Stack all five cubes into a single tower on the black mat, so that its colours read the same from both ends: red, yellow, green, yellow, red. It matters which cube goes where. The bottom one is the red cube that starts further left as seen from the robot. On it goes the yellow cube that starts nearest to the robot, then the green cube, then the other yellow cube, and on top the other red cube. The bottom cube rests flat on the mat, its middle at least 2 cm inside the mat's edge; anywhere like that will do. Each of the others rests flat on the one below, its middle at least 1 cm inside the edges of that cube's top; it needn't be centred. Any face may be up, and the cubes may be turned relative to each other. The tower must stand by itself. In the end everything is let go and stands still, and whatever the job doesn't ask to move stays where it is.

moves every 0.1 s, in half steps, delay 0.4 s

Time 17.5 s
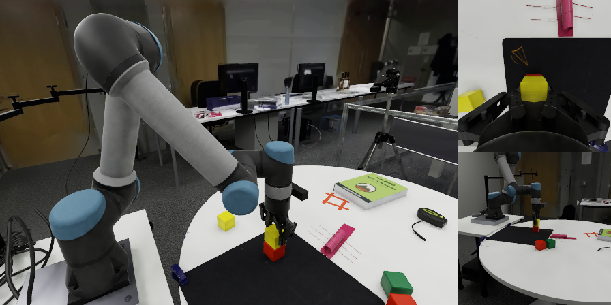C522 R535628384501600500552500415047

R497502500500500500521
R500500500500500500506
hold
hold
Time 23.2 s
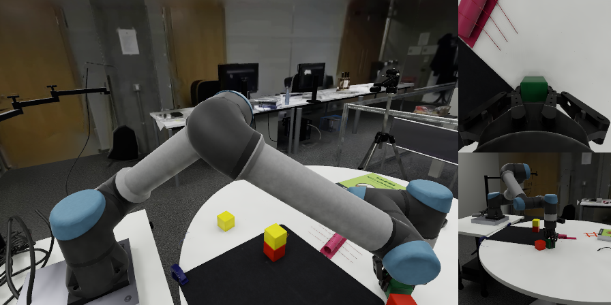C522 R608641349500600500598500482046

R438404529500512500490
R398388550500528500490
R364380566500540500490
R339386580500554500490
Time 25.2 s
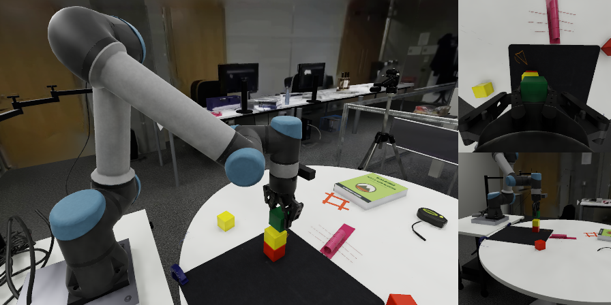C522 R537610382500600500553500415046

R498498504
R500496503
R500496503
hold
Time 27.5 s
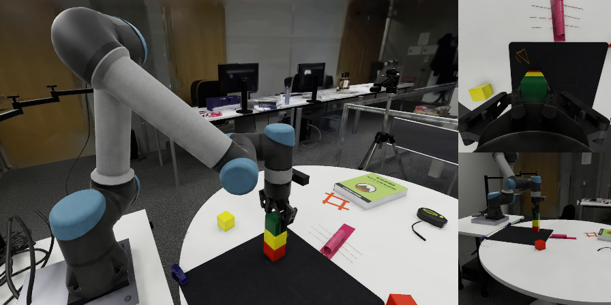C522 R535615384501600500553499415047

hold
hold
hold
R500482500
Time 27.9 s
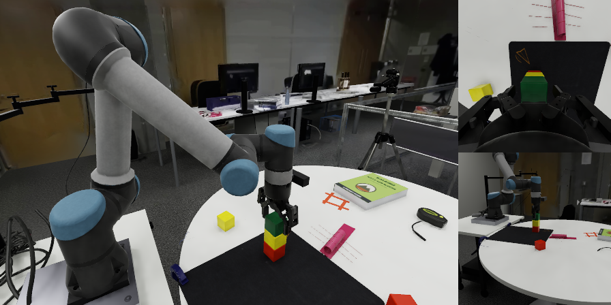C522 R534616384500600500553500415085

R500466500
R492432507
R488402513
R456400543499498498500
R425408575499494498500
R393442605499490498500
R367474627499486498500
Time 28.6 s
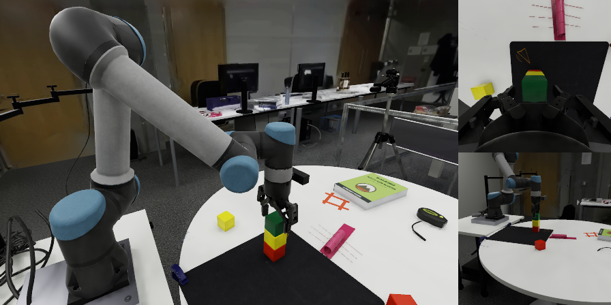C522 R534613384500600500553500415085

R353514636500484500500
R347544641500482500500
R355574632500482500500
R364594624502484499500
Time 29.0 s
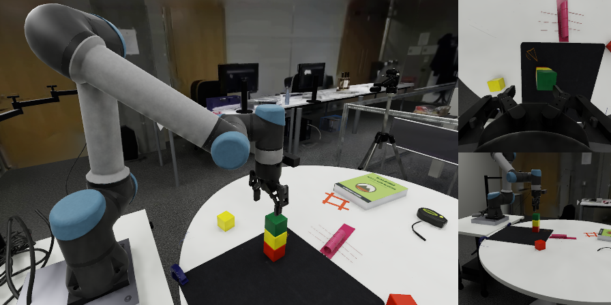C522 R526603391500600500554500416085

R389604601502486499500
R411608581502490499500
R439594555500492500500
R461580534
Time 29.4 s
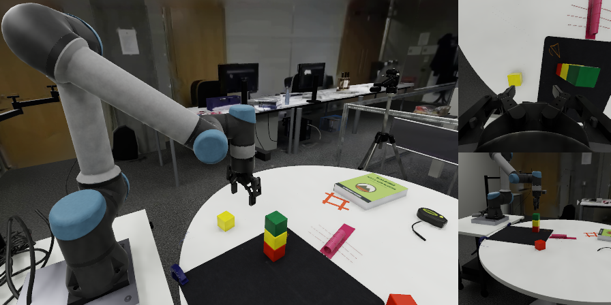C522 R509607408499600500560500420085

R477554520
R488534510
R494518505
R495508504
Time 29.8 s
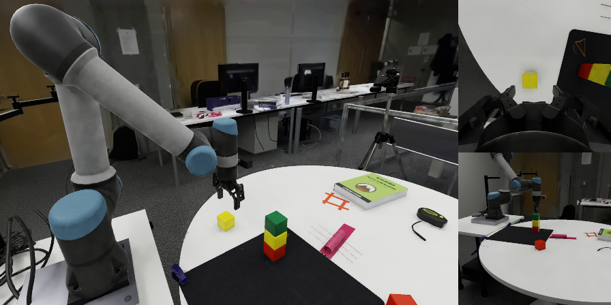C522 R498620418500600500564500423085

R497504503
hold
hold
hold
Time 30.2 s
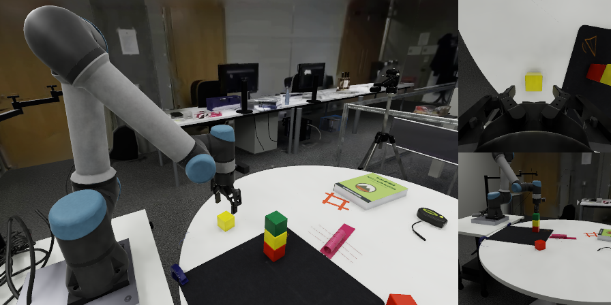C522 R496625419500600500565500424085

hold
hold
hold
R500516500
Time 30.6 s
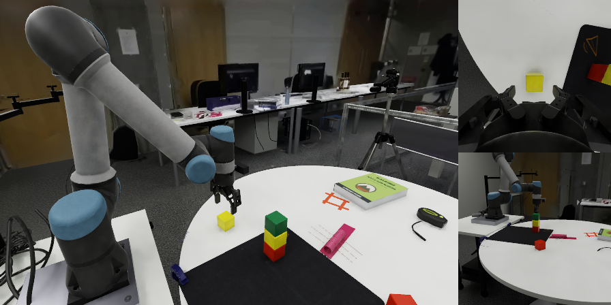C522 R496625420500600500565500424085

R500532500
R500556500
R499576498
R499582498
R499580498
R500566500
R500552500
R500536500
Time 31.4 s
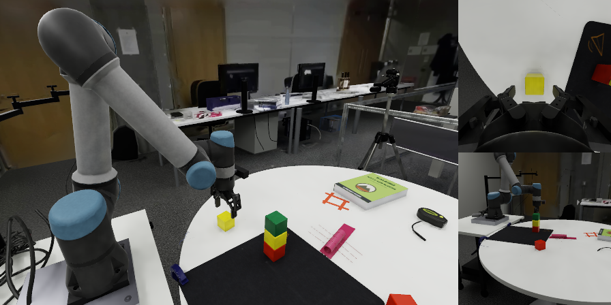C522 R496631420500600500565500424085

R500524500
R500512500502500499460
R500504500502500499460
R500500500502500499460
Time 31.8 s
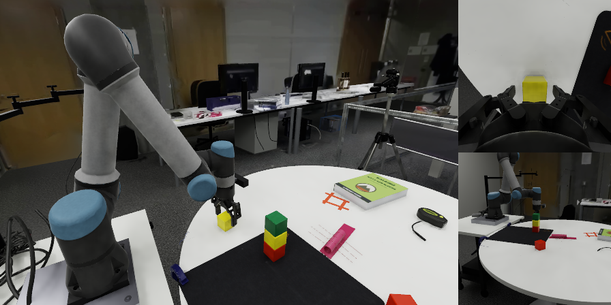C522 R496639420500600500565500424085

hold
R500498500500500500460
R502498499500500500460
R502498499500500500460
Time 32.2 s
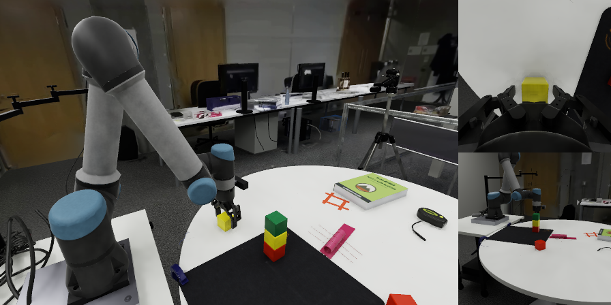C522 R496641420500600500565500424080

R502498499500500500460
R502482499500500500460
R502464499
R509422492500502500490
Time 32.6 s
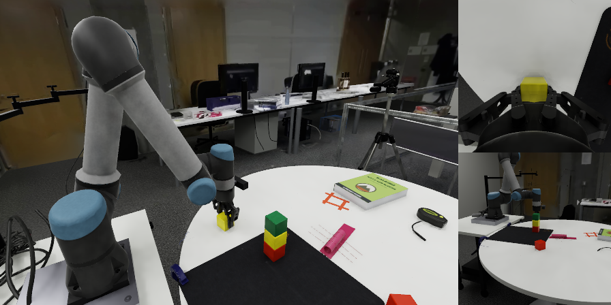C522 R495641420500600500565500424046

R520382486
R542348466499508498490
R562326447499510498490
R585324424500514497490
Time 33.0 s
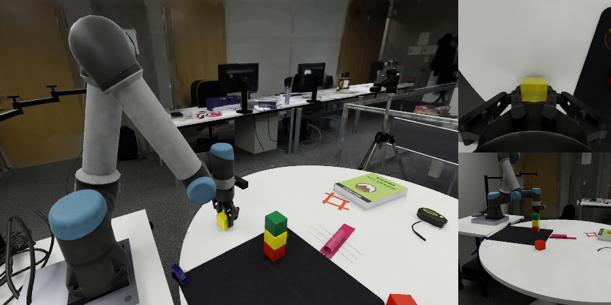C522 R495639420500600500565500424046

R604328406502516499490
R621344389502516499490
R634356377500516500490
R642382370500516500490
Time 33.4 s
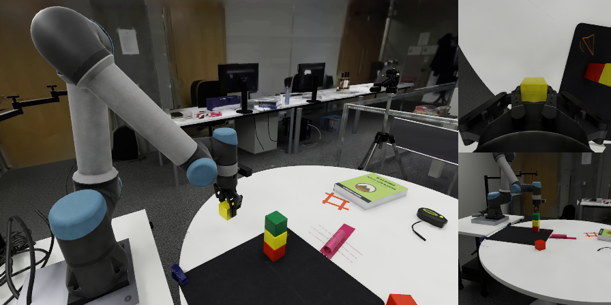C522 R499624416500600500563500422046

R646402367500514500490
R634440377499512498490
R621474389500510500490
R589504419500506500490
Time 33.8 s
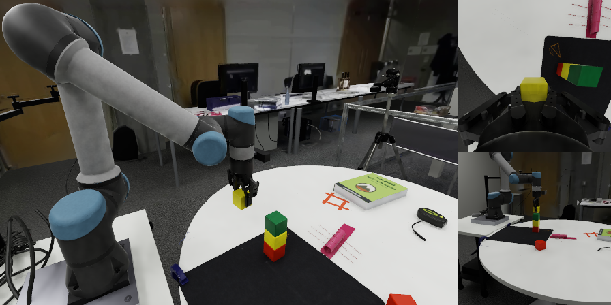C522 R513605404500600500558500418046

R560526444
R535526467
R520520483
R512512492
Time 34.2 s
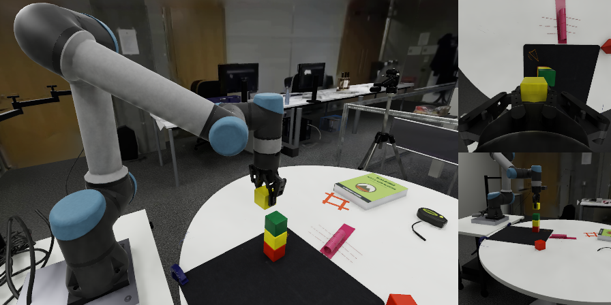C522 R529596389500600500553500415046

R507506496
R506504498
R503500500
hold
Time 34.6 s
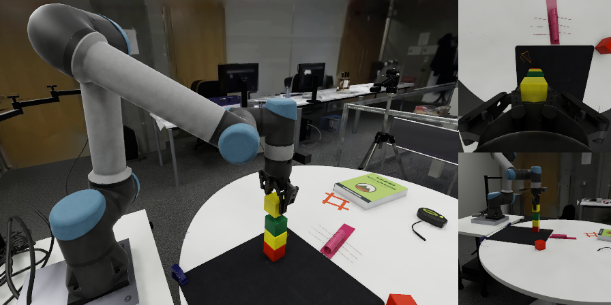C522 R534599384500600500552500415046

hold
hold
hold
R498508501
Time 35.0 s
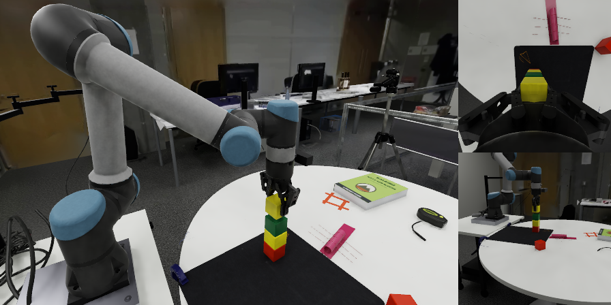C522 R535600384500600500552500415046

R497516503
R497522503
R497528503
R497526503
R497522503
R497518503
R496514501
R496510501500500500539
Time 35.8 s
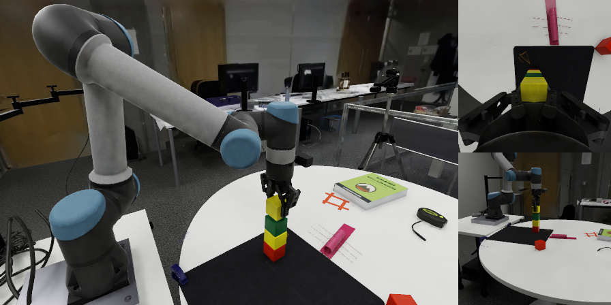C522 R535601384500600500552500415046

R496506501500500500539
R496506501500500500539
R496504501500500500539
R496504501500500500537
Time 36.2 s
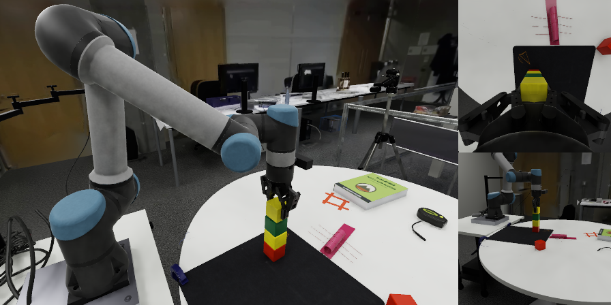C522 R535603384500600500552500415046

R497502503500500500522
R498500501500500500506
hold
hold
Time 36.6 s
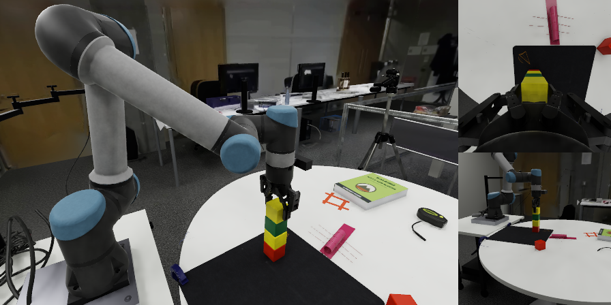C522 R535603384501600500552500415071

hold
R500480500
R500462500
R508422493
R518388487500502500500
R553386460500510500500
R586396434500516500500
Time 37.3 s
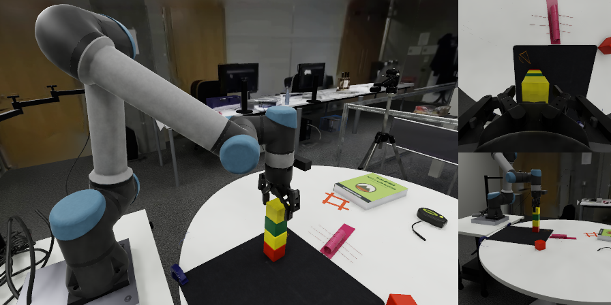C522 R535603384500600500552500415085

R624436405500526500500
R651476384500536500500
R666520371500544500500
R674550364500550500500
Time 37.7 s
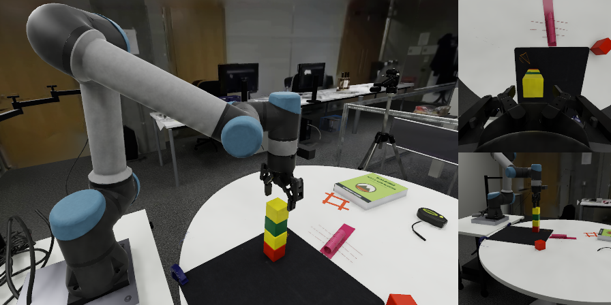C522 R537593383500600500551500414085

R675576363500554500500
R674592364500556500500
R672608366500556500500
R668616367500554500500
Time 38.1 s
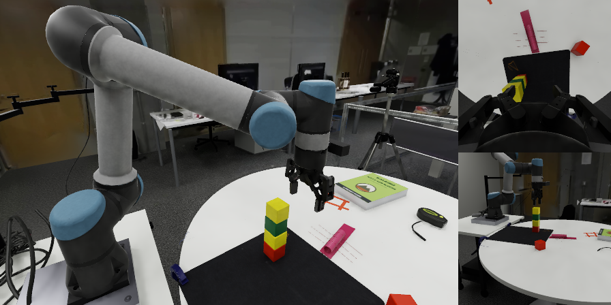C522 R553588371500600500540500408085

R660626373500550500500
R653630377500546500500
R633626394500538500500
R615620407500532500500
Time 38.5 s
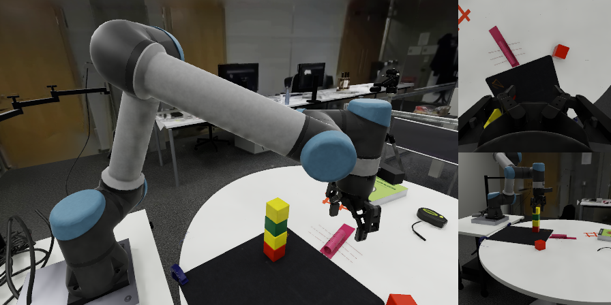C522 R574598355500600500518500402085

R585600430500522500500
R559584449500514500500
R535558467500508500500
R521538479
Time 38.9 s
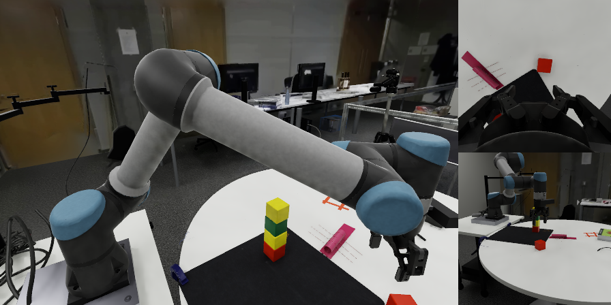C522 R592613341500600500499500400085

R511522485
R507512489
R503508492
R502506493
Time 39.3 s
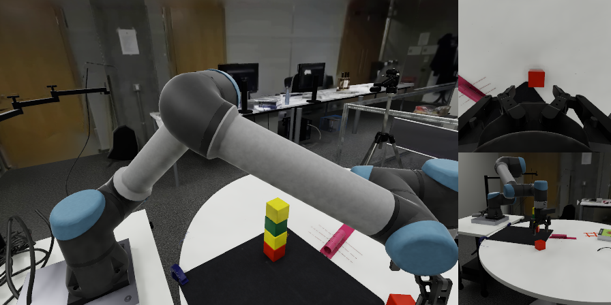C522 R600623335500600500492500400085

R502504493
R502504496
hold
hold
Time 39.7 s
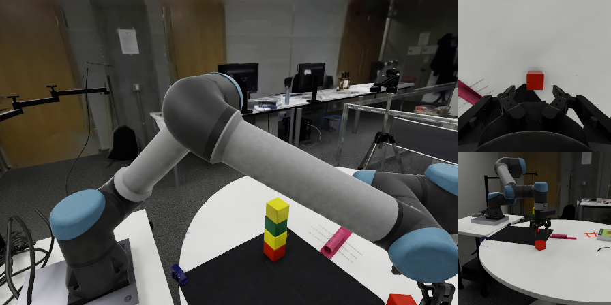C522 R601624334500600500491500400085

hold
hold
hold
R500514503
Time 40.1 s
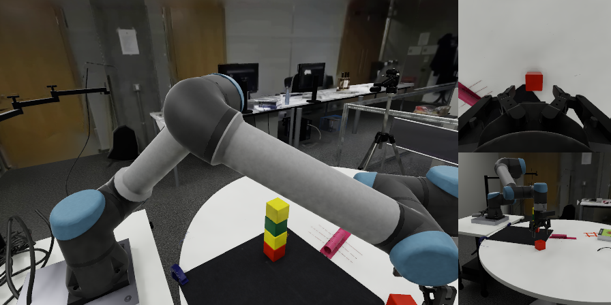C522 R602625333500600500491500400085

R501532504
R501556504
R501578504500502500500
R500584506
R500584506
R498570507
R497558505
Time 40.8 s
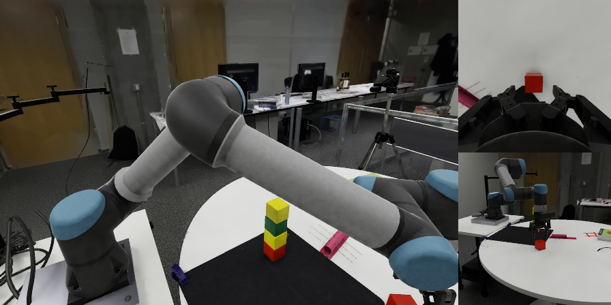C522 R602628333500600500491500400085

R497542505
R497528505
R497516505501500502460
R497506505501500502460
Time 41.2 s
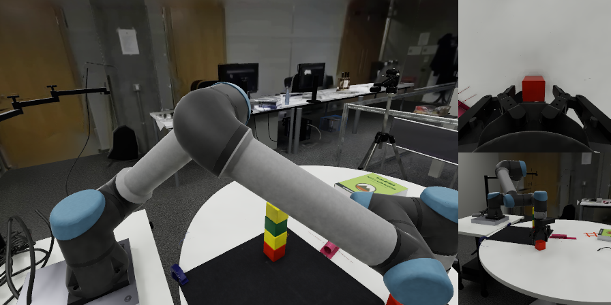C522 R602637333501600500490500401085

R497502505501500502460
R497500505
R497500505500500503460
R498500504498500501460
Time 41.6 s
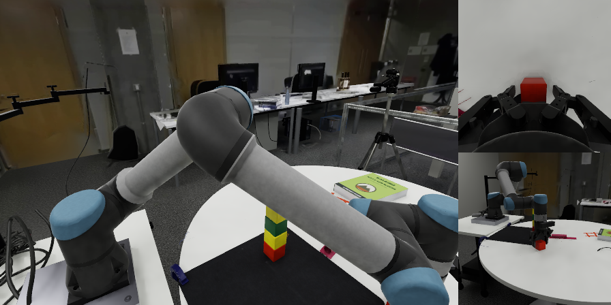C522 R602640333501600500490500401085

R497500503498500501460
R498500501500500500460
R498500501500498500460
hold
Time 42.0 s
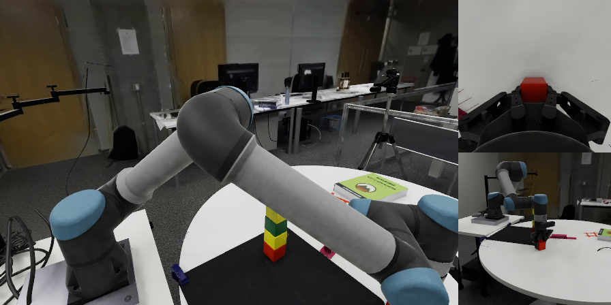C522 R602641334500600500490500401046

hold
R497482503
R495464504
R474426519500496500490
R453390535500492500490
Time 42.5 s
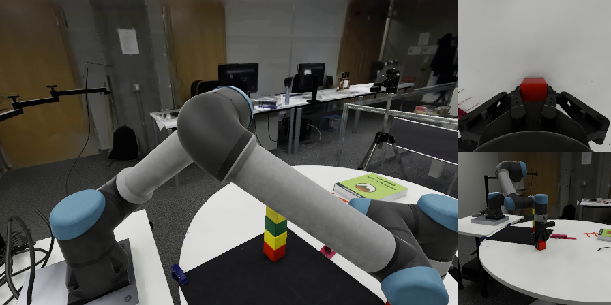C522 R602641334500600500490500401046

R423360558500482500490
R399342576500474500490
R380336590500464500490
R367334600499458498490
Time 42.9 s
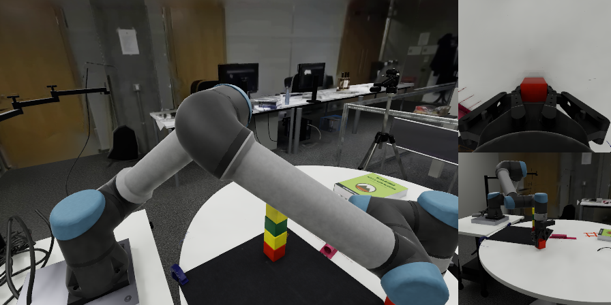C522 R601638334500600500490500400046

R357340607500452497490
R350344610500448497490
R345350614500446497490
R342356617499444498490
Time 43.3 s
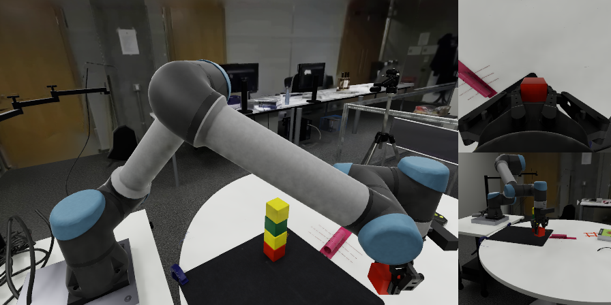C522 R590621343499600500500500400046

R338364621499446498490
R333372622499448498490
R333390622500454500490
R335404621500458500490
